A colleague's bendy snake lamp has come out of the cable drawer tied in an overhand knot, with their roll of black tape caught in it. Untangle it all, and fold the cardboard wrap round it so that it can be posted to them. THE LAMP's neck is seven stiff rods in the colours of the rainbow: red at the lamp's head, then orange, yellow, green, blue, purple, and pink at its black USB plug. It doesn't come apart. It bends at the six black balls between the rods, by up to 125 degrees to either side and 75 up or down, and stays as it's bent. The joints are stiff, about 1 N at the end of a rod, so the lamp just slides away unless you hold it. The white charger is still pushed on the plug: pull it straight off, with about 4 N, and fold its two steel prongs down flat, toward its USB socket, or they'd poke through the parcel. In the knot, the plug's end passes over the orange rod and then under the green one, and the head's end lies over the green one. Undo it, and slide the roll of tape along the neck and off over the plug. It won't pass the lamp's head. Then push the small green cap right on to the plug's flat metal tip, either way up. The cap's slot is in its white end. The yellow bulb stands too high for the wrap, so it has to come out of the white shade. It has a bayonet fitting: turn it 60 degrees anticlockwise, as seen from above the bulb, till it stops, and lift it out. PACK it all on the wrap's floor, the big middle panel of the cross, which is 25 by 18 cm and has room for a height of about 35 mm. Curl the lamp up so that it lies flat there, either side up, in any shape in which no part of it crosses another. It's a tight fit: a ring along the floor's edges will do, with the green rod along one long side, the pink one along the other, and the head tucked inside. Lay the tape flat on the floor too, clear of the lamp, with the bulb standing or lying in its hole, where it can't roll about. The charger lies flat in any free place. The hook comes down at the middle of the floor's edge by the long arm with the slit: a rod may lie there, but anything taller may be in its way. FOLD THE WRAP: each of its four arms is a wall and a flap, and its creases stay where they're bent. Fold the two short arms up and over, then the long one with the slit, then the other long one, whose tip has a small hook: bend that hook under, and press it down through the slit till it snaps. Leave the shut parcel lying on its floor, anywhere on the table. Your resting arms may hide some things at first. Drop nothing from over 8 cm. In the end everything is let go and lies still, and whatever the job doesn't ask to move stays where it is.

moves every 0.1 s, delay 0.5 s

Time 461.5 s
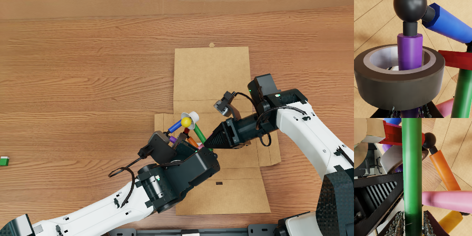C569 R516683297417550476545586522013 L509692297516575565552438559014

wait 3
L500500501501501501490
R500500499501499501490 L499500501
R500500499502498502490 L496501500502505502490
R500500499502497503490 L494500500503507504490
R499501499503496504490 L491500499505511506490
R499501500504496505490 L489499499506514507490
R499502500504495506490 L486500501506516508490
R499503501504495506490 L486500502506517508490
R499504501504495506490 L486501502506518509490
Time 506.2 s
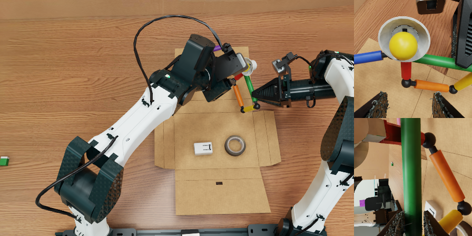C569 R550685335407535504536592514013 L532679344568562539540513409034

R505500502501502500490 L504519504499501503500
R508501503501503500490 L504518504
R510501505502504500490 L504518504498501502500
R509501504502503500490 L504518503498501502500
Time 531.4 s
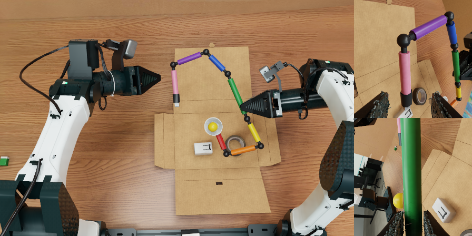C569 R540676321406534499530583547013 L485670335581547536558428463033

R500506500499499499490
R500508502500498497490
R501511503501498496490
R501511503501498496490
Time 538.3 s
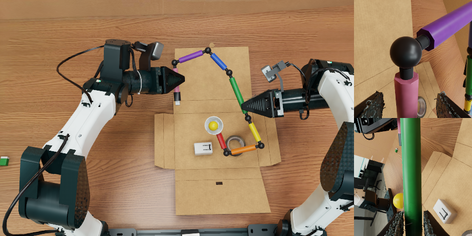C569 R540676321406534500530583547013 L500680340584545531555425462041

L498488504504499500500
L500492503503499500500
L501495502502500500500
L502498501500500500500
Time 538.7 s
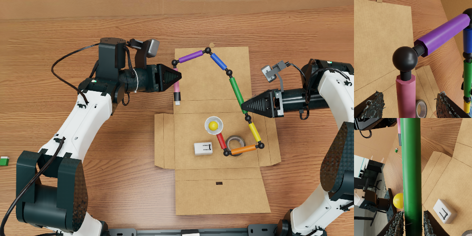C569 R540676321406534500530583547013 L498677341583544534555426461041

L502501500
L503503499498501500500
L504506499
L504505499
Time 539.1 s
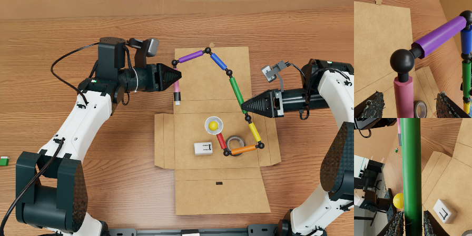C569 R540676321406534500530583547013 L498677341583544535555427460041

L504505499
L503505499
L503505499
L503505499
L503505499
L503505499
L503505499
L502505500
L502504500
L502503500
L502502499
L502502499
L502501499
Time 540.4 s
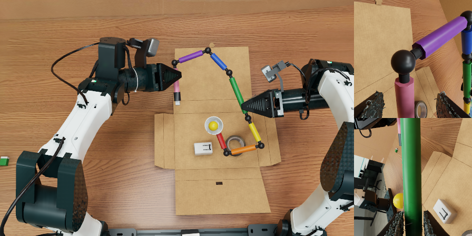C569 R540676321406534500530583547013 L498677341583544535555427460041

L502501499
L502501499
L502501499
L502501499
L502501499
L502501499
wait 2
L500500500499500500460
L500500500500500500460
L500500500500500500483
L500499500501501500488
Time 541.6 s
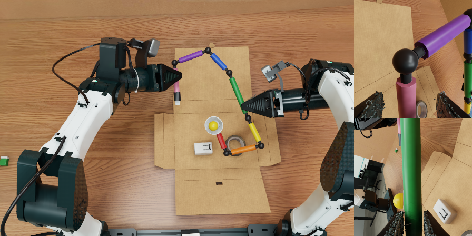C569 R540676321406534500530583547013 L498678341583544534555426461041

L500499500501501500488
L500498500501501500488
hold
hold
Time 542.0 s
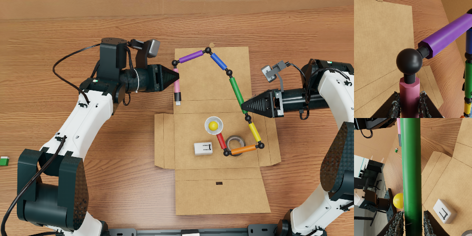C569 R540676321406534500530583547013 L498678341583545534555426462013

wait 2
L500498500
L500498500
L500498501
L500498500
L500497500
L500497500
L500497501
L500498501
L500497500
L500497500
L500497501
L500497501
L500497501
L500497501
L500497501
L500497501
L500497500
L500497500
L500497500
L500497500
L500497500
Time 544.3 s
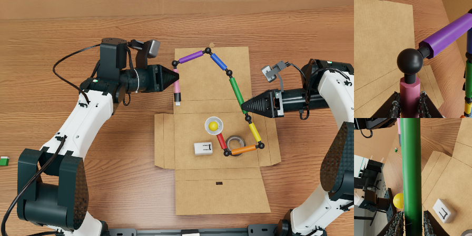C569 R540676321406534500530583547013 L498679341583545534556426462013

L499497502502500501490
L499498502503501501490
R500499501 L497498506507501503490
R501499502499501500490 L495499509510502505490
R501499502 L494499514515503507490
R501499502 L492500518518504509490
R501500503499501499490 L492503521520506509490
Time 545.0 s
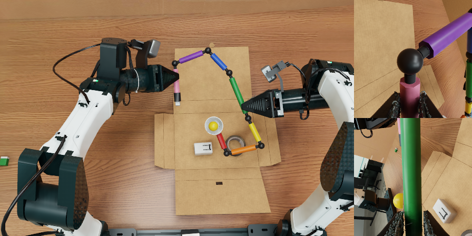C569 R540676321406534500530583547013 L498679341583545534556426462013

R502500503 L491506524521508509490
R502500503499501498490 L489516516514512506490
R502500503 L488525508507514503490
R502499503501501498490 L489531496499513500490
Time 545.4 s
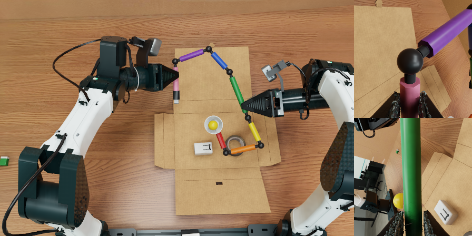C569 R540676322405533501529583547013 L498679343583545534556432453013

R502497504 L490534488494511497490
R502495505501501500490 L494531482492507495490
R501494505 L497528480491504494490
R501494506 L500528473488500493490
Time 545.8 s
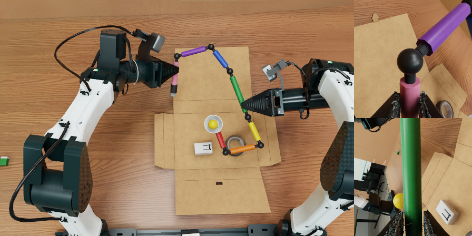C569 R540676322406533501530585544013 L497680348585543530551444435013

R501496505501502501490 L504529468485498492490
R501496505 L508526464482494492490
R501495505 L510520463480491493490
R501494505502502501490 L512512463477487493490
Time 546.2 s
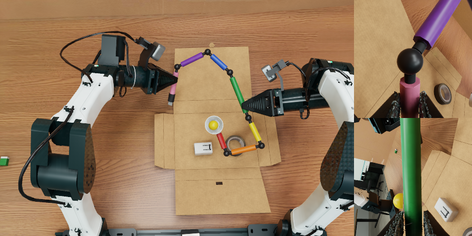C569 R540676322406534501531585543013 L497688344590541516540439432013

R502493505502502501490 L515508463475484493490
R502493505502502501490 L517503463473481493490
R502493506503502501490 L518500464472480492490
R503494506503502501490 L517496470473479492490
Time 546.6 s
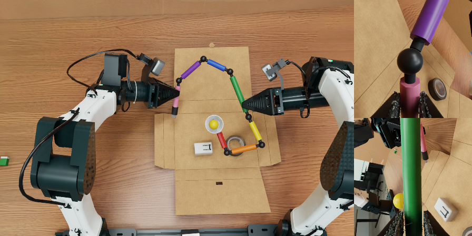C569 R541676322406535501532585541013 L499696337594532514533433434013

R503495505503501500490 L516494474474478492490
R503495505503501499490 L513491480477477493490
R504496505503501499490 L510490485480477494490
R503497504 L504493492485480496490
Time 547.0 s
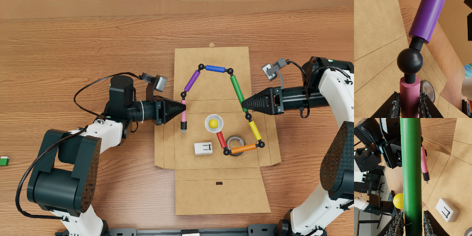C569 R540676323406534501532586540013 L504699326593527524536424447013

R503498503 L501494496488481496490
R503499503 L499495498490482497490
R503499503 L496497499492484498490
R504499503 L494498501493485498490
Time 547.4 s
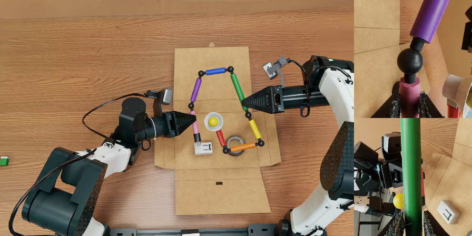C569 R540675323406533502531586540013 L512696317590528535539413470013

R504499503 L493499501494487498490
R504500503 L493500500495489499490
R504500503 L492502500496491499490
R504500502 L492503503497493499490
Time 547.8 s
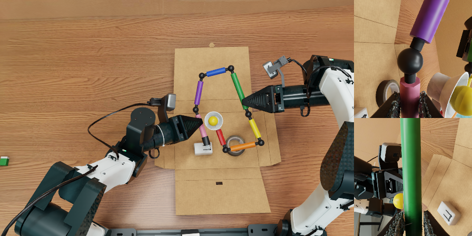C569 R540674324406533502531586540013 L516693314586529542539409482013

R504500502 L492503506498495499490
R504500503 L493503509499496498490
R504500503 L494504509499497498490
R503501502 L494503508498496499490
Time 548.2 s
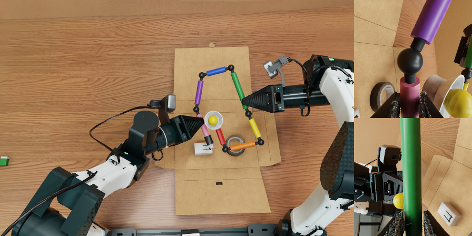C569 R540674324405532502531586540013 L517692314584529546538409487013

R503501502 L493503507498496500490
R503501501 L493502507498495500490
R503501501 L494502507498495500490
R503501501 L494502507498495500490
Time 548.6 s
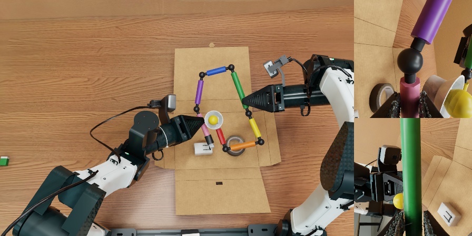C569 R540674324405532503531586541013 L517692315584528546538408487013

R503501501 L494502507498495500490
R503501501 L493502507498495500490
R503501501 L493502507498495500490
R503501501 L494502507498495500490
R503501501 L494502507498495500490
R503501501 L494502507498495500490
R502501501 L493502506498495500490
R502501501 L493502506498495500490
R502501501 L494502506498496500490
R502500501 L494501505498496500490
L494501505498496500490
L494502505498496499490
L494502505499496499490
L494502505498495500490
L493502505498495500490
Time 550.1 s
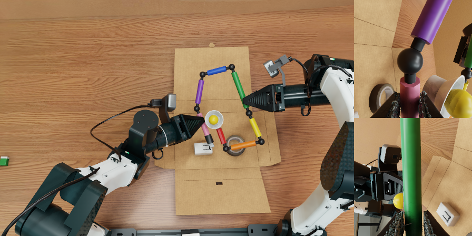C569 R541674324406533503531586541013 L517692315585527545537408486013

L493501505498496500490
L494501505499496500490
L494501505499496500490
L494501505499496500490
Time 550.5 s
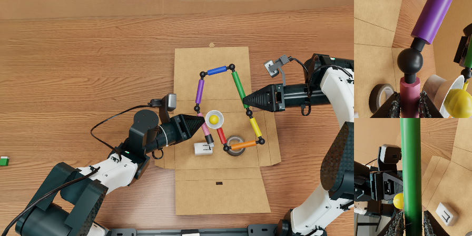C569 R541674324406533503532585541013 L517693315585527545537408486013

L494501505499496499490
L495500503499496500490
L495500502499497500490
L493500502499495500490
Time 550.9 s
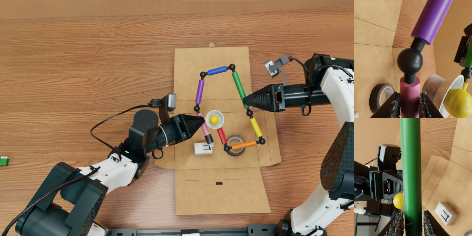C569 R541674324406534503532585542013 L517693315585528545537408487013

L491499501499494500490
L490499502499493500490
L488499502499491500490
L489500502499492500490
L489500501499493500490
L490500500499494500490
L491500500499494500490
L491500500499494500490
L490500500499494500490
L490500500499494500490
L491500500499494500490
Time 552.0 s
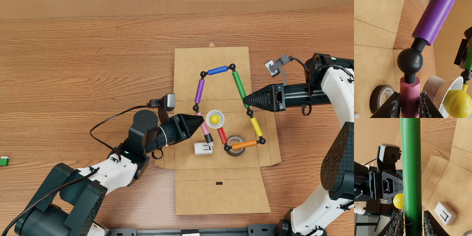C569 R541674325406534503532585542013 L517692316584528547537408488013

L491500500499494500490
L491500500499494500490
L491500500500494500490
L491501500500494500490
L493501499500496500490
L494501499499497500490
L495501499
L495501499
L495501499
L495501499
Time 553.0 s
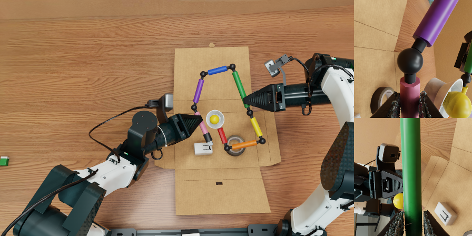C569 R541674325406534503532585542013 L516692316583528549537408489013

L495501499
L495501499
L495501498
L497501498
L498501498
L499501498
L499501498
L499501498500501500521
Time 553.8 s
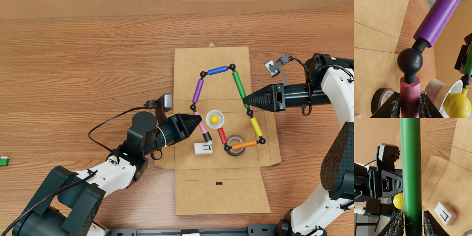C569 R541674325406534503532585542013 L515692316582528551538408490013

L499501498500501500521
L500501498500501500516
L501499498
L501499499
L502498499
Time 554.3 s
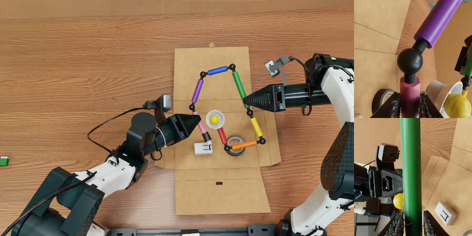C569 R541674325406534503532585542013 L515692317581528551538408490015

L503500496501503501500
L504501493501505502500
L499499491501505501500
L494495489502505501500
L489493487503504500500
L488491485503505500500
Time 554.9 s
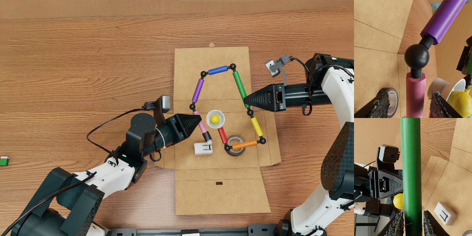C569 R542674325406534503532585542013 L514693316581529551538408491033

R494509492495499501490 L485484486504503501500
R490518485491498501490 L482475488506501501500
R491526489489500499490 L502477489504499507500
R492528498489501498490 L522487488500497513500
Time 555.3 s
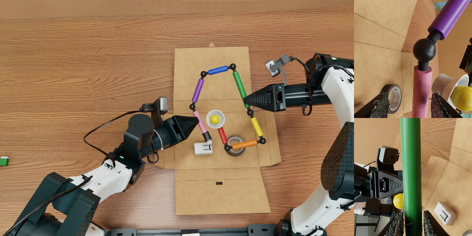C569 R542674325406534503532585542013 L512693314580531551540408493033

R495533506486504496490 L534493492499495517500
R496542510482506495490 L534486502503493517500
R497545508480507495490 L526484508505492514500
R497539502480505496490 L528485508504490515500
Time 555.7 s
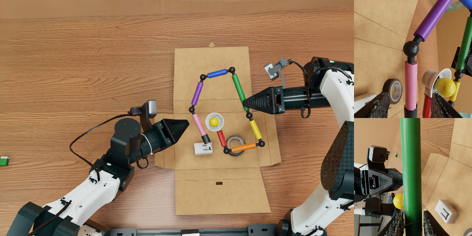C569 R541677323406534503532587539013 L505689310578533553542409494033

R498530499483504496490 L533489504502489518500
R498522497488502497490 L539488503501489520500
R498517496491501497490 L540485505502488520500
R498515495493500498490 L540485506503487519500
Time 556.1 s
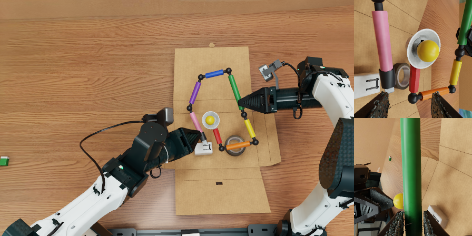C569 R539685328407536506535587535013 L514690304570551551558419501033

R498515495494499498490 L541486505503487519500
R498514495495499498490 L542487506502488517500
R498514495495499498490 L543488507503489515500
R498514495495499498490 L532490507504492507500
